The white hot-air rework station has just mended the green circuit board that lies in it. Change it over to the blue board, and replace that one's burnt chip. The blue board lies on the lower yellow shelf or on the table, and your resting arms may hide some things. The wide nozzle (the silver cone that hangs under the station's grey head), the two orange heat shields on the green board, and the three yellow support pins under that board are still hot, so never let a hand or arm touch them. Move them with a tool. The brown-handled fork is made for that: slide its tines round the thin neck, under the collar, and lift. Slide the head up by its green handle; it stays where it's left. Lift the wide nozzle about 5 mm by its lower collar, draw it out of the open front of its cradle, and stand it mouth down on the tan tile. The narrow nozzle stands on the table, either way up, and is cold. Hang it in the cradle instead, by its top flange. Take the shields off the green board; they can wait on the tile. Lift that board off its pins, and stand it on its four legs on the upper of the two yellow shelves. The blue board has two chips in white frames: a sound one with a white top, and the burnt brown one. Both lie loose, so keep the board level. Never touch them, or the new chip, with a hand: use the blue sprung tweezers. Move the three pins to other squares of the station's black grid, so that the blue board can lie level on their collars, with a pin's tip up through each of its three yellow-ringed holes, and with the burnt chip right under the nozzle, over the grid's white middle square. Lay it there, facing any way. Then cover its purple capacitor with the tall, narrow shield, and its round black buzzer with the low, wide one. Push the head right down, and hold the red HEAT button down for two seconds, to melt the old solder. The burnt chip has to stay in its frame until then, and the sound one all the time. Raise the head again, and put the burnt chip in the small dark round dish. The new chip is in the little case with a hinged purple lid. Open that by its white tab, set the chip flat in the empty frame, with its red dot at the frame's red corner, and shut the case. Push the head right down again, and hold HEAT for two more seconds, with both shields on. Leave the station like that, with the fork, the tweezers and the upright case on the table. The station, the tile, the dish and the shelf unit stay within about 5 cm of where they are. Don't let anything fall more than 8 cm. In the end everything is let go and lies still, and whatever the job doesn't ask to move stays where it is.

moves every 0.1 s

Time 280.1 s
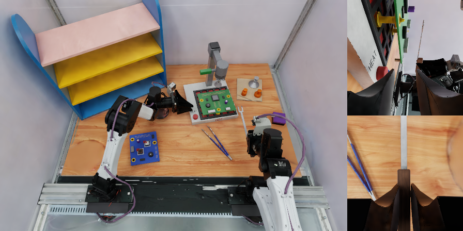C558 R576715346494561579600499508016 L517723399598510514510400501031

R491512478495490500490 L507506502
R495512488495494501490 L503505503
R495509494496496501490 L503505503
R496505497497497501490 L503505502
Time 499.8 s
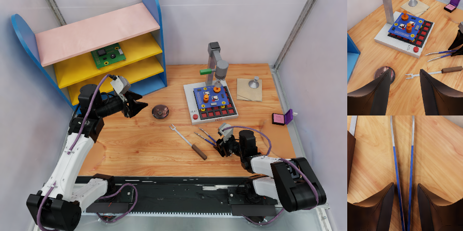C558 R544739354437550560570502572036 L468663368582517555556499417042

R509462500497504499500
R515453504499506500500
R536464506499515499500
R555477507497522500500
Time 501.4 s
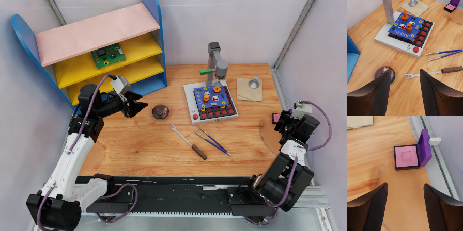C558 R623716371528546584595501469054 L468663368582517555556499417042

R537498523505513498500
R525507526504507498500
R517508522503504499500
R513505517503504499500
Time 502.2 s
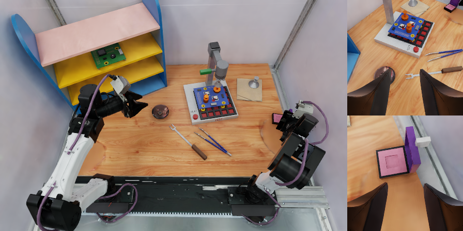C558 R629725375532549581593502462054 L468663368582517555556499417042

R506485510504502498500
R506486510504502498500
R505487509504502498500
R503492505503502499500
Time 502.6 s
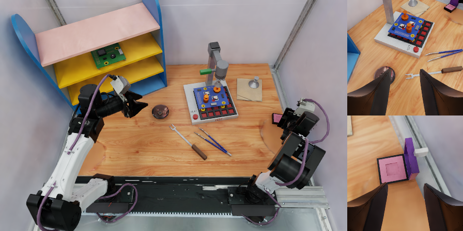C558 R631722378534546582592501462054 L468663368582517555556499417042

R502497502
hold
hold
hold
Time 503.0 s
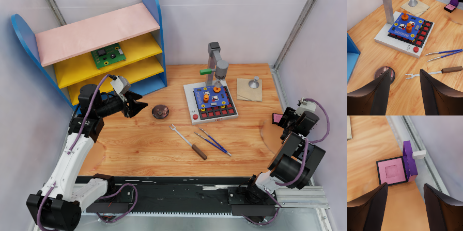C558 R631722378535545582592502460054 L468663368582517555556499417042

hold
R503502506 L510497510503503500500
R506504513501500499500 L520493519506506499500
R508508518 L540495533505512499500
R507512519 L556495542505517498500
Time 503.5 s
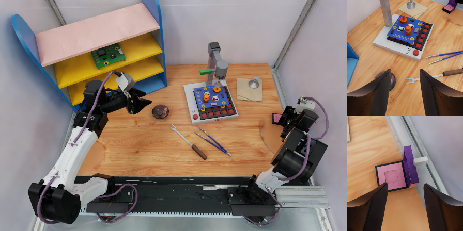C558 R632724382534546582592502461054 L473664374584517551552499414042

R496508511500502499500 L565496548505520499500
R486502504 L566497548507522499500
R478496502 L564494544507522499500
R474495500502502499500 L564491542507522499500
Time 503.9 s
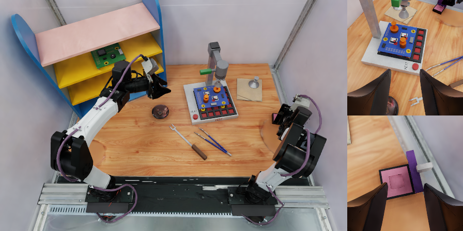C558 R631726385536546581591500459054 L490670390591520536537496407042

R471505499501502501500 L559493538505520499500
R469515498499501502500 L554497533503518499500
R472522496 L545500523502513500500
R474526495498501502500 L540501517501510500500
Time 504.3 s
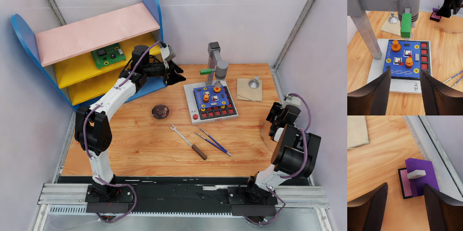C558 R621726388536544583592500460054 L508670406596518522522499402042

R479529493498500502500 L538501509500507500500
R483531491497500503500 L538500507500505500500
R488529488496500503500 L531502502499504500500
R490527487495500503500 L524503500
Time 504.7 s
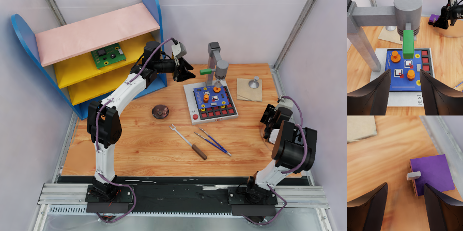C558 R617732389534545583592501461054 L519671409597517516516501401042

R494516492497501501500 L514503499
R498506498499501500500 L508500499
R498506496 L505498499
R499506495 L504498498
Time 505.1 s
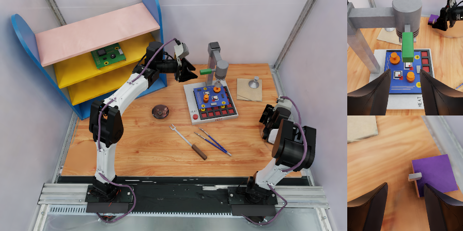C558 R616732390534544583592501461054 L520671410597517516516501401042

R493504481495500502500 L504499498
R488502468492500504500 L504500498
R486492464492500503500 L504500498
R485484463494500503500 L504501498
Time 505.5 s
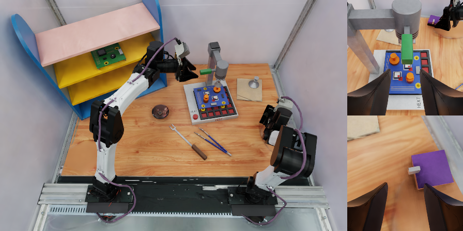C558 R615730387534545582592501461054 L521671409597517516516500401042

R489487471496500502500 L502501499
R491497476496500502500
R494509484494500503500
R498514491494500503500
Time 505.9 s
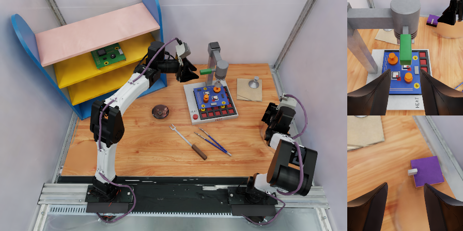C558 R614720384535541584592501461054 L521671409597518516516499401042

R498514492494500503500
R499512493495500502500
R499510494496500502500
R499509494497500501500
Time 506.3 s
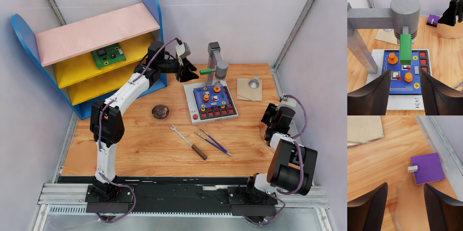C558 R613721384535543584592501461054 L521671409597518516516499401042

R499509494497500501500
R499508494497500501500
R499508494497500501500
R499508495497500501500
R499507495
R500506496
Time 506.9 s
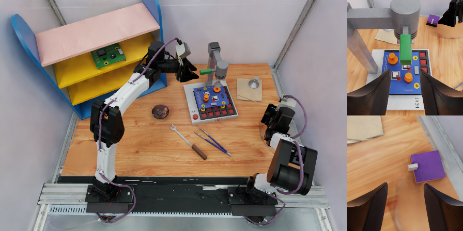C558 R613722383534544583592501461054 L521671409597518516516499401042

R500505496
R499504497
R499504498
R499503498
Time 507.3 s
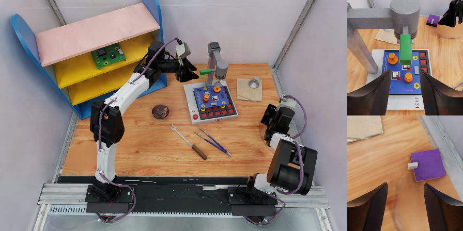C558 R613722383534545583592501461054 L521671409597518516516499401042

R500502498
hold
hold
hold
